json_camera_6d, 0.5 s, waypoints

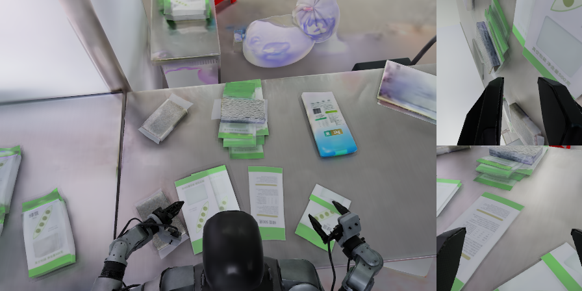R 313 195 835, -44 -62 66, 89 -39 23, 82. L -123 193 902, 64 -39 66, -37 60 71, 25. Camera 1001, -2 -46 -89
{"right": {"position": [0.313, 0.195, 0.835], "rotation": [-0.113, -0.685, -0.720, 0.893, -0.388, 0.228], "gripper": 0.082}, "left": {"position": [-0.123, 0.193, 0.902], "rotation": [0.672, 0.701, -0.241, -0.371, 0.599, 0.709], "gripper": 0.025}}

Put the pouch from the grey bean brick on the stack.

{"right": {"position": [0.313, 0.195, 0.835], "rotation": [-0.114, -0.685, -0.720, 0.893, -0.388, 0.228], "gripper": 0.082}, "left": {"position": [-0.125, 0.198, 0.916], "rotation": [0.830, 0.455, -0.323, -0.292, 0.848, 0.443], "gripper": 0.030}}
